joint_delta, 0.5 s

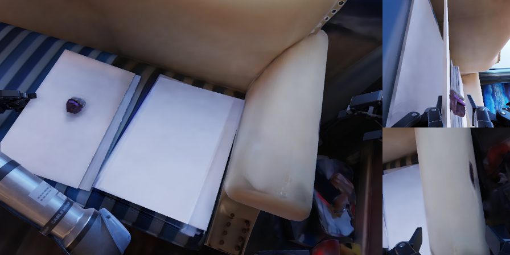R joints -99 -67 -109 -85 113 22, 354 -387 364, 21 37 -91, -44 -79 -42, 87. L joints -36 -151 -55 -139 38 83, 624 585 68, 29 -94 -16, -4 -18 98, 37. Camera 122 -2 875, 42 -2 -91, -2 -100 1

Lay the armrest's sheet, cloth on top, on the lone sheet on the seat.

R500500500500500500501 L482593365785540269499
